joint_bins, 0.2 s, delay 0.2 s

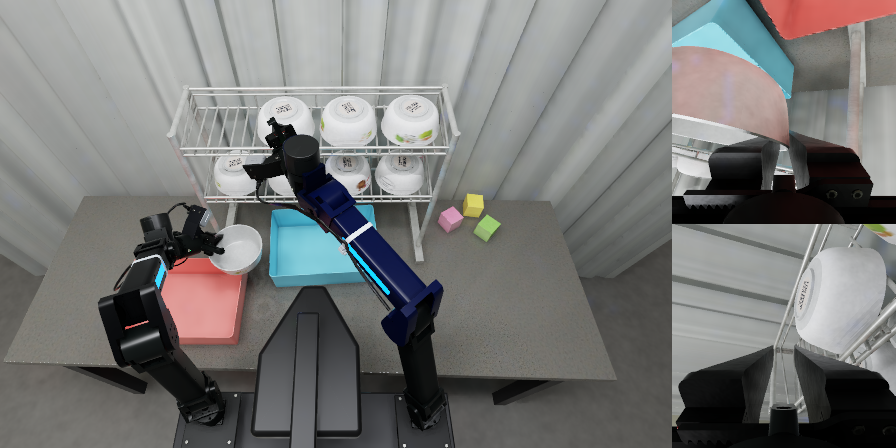R joints 40 116 126 -16 18 -105, 501 86 560, 91 40 -11, -1 -25 -97, 20. L joints 20 98 62 -19 40 29, 419 284 246, 63 -45 -63, 44 88 -19, 7. Camera -119 -47 1142, 55 1 -84, 1 -100 -1

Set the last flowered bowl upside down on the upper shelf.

129 128 132 123 129 132 59 127 128 129 127 129 126 0
